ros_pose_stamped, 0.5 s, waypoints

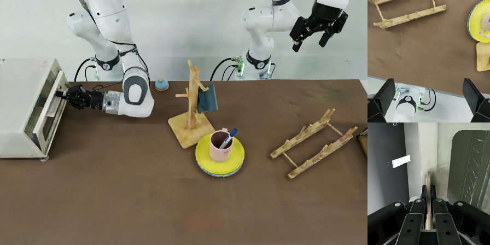R 407 -474 180, 0 -97 26, -2 -26 -97, 7. L 437 361 403, 0 0 -100, 25 -97 0, 87. Camera 1066 -35 892, -59 2 -81, 3 100 1
right_pose: {position: {x: 0.4071, y: -0.4742, z: 0.1800}, orientation: {x: 0.007, y: -0.610, z: 0.792, w: 0.009}}
right_gripper: {position: 0.0066}
left_pose: {position: {x: 0.4367, y: 0.3613, z: 0.4025}, orientation: {x: 0.992, y: 0.124, z: 0.001, w: 0.002}}
left_gripper: {position: 0.0871}

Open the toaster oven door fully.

right_pose: {position: {x: 0.4068, y: -0.4581, z: 0.1709}, orientation: {x: -0.006, y: -0.607, z: 0.795, w: 0.010}}
right_gripper: {position: 0.0000}
left_pose: {position: {x: 0.4367, y: 0.3612, z: 0.4025}, orientation: {x: 0.992, y: 0.124, z: 0.001, w: 0.002}}
left_gripper: {position: 0.0869}
